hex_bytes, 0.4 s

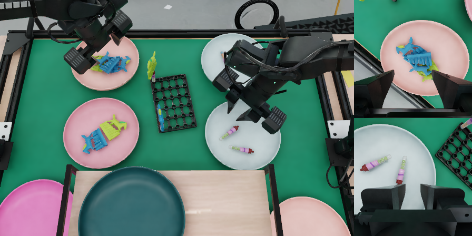R 149 683 301, -32 94 -10, -75 -18 63, 24. L -189 668 479, 6 97 22, -69 20 -69, 67. Camera 749, 0 92 39, 100 0 0

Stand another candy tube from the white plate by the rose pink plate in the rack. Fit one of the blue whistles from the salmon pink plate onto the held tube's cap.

80078F819869850916B2680C82183972E87172F248
